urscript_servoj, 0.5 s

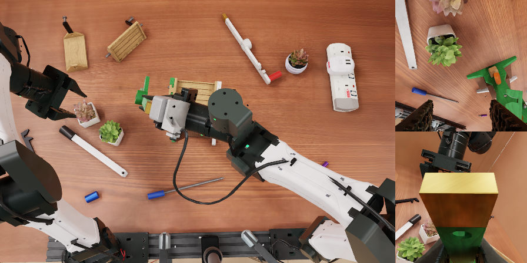R joints 45 87 49 30 -24 -30, 282 120 265, 37 92 -12, 84 -28 46, 20. L joints 20 107 99 -91 24 -35, 316 293 184, -1 -44 -90, 85 -48 23, 43. Camera 27 19 880, 30 0 -95, -3 -100 -1
servoj([0.7878, 1.5128, 0.8599, 0.5215, -0.4105, -0.5312]) # right
rq_move(200) # right
servoj([0.3412, 1.8738, 1.7247, -1.5956, 0.4194, -0.6170]) # left
rq_move(133) # left

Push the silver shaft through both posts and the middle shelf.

rq_move(255) # right
servoj([0.4030, 1.9970, 1.7548, -1.5311, 0.2023, -0.5262]) # left
rq_move(132) # left
